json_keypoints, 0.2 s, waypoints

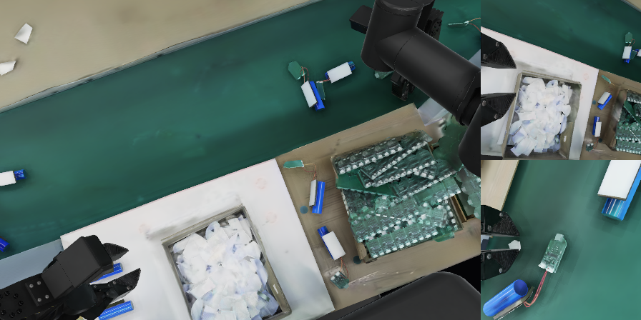R 460 -392 6, -26 -15 -95, 50 -87 0, 17. L 271 253 262, 13 -49 -86, -96 -26 0, 33. Camera 192 94 1030, 22 -8 -97, -33 -94 0
{"right": {"points": [491.8, -373.9, 119.9, 450.8, -376.2, 5.6, 469.4, -408.6, 5.7]}, "left": {"points": [255.4, 311.4, 366.0, 246.0, 246.3, 262.2, 297.0, 260.1, 262.3]}}

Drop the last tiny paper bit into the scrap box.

{"right": {"points": [496.1, -369.8, 137.5, 456.5, -375.4, 23.3, 471.6, -401.6, 23.4]}, "left": {"points": [255.2, 311.3, 366.0, 245.7, 246.1, 262.2, 297.2, 260.2, 262.4]}}
